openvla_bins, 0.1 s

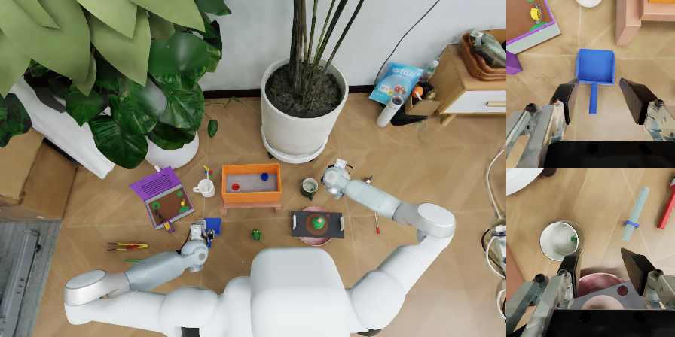R 376 76 1379, 15 11 98, 93 32 -18, 46. L -224 291 1319, -2 -8 100, 100 -5 2, 47. Camera 1506, -2 -41 -91

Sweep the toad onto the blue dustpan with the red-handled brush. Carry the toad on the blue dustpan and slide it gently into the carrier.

139 131 133 128 130 132 118 126 141 133 127 129 130 123
